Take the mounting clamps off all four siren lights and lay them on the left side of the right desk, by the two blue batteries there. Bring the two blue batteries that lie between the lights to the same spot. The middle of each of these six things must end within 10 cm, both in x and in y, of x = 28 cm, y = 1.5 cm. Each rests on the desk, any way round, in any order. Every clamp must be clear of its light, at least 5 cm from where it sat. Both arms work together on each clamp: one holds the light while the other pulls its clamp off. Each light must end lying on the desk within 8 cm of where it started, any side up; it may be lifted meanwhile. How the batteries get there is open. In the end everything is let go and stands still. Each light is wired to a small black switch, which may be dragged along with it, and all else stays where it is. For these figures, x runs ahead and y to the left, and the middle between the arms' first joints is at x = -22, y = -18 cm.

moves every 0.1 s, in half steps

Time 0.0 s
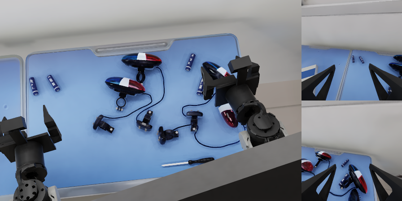C572 R542715342470537588595504531089e587701189 L428709309472533590596501529089e481703159

R508504482497500503469
R518504464494502504469 L500504500
R528510442489502507481 L502504501
R534514433487504508500e525460437 L502504501
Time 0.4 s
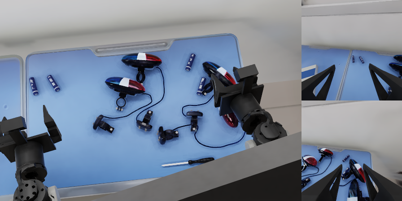C572 R545716335469540586595509530057e589697183 L428709309472533590596501529089e481703159

R530514434487504508500e528460442
R532514435487504506500
R534512433487504506500
R533510437487504506500
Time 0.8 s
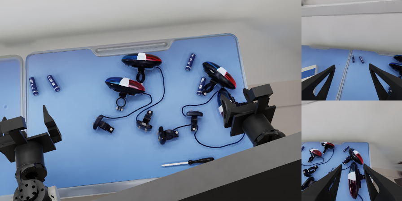C572 R551718322468546583595516528058e593689172 L428709309472533590596501529089e481703159

R525512443489502507500e520456452
R521510454492502506500e521464463
R520508464493502502500
R519504473495502503500
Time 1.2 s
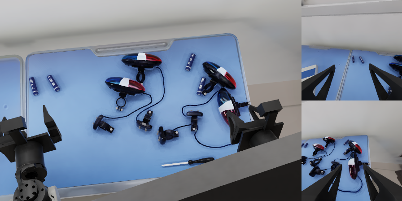C572 R554721313467550580594521526058e596682164 L428709309472533590596501529089e481703159

R513502479497502503500
R512502483497502501500
R508500488
R507504492497502501500e510492495
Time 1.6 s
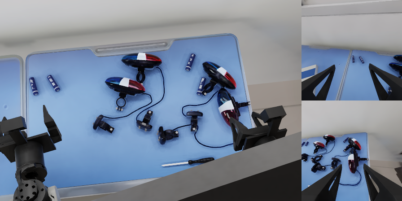C572 R556721310467551579594522525058e597679161 L428709309472533590596501529089e481703159

R506508496497502503500e509496499
R506512496
R506510496499502502500
R503508497
